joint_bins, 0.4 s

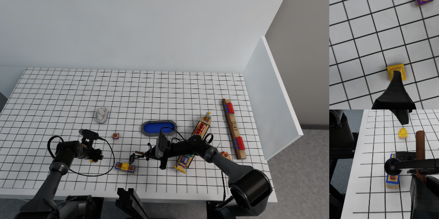R joints 33 86 -46 77 47 -107, 195 29 158, -6 86 -51, 99 0 -11, 8. L joints 2 64 -36 -5 50 24, 221 291 98, 32 -8 -94, -30 -95 -3, 55. Camera -101 -35 988, 54 0 -84, 3 -100 2

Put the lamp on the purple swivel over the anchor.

128 128 128 128 128 128 0 136 134 133 132 125 109 142
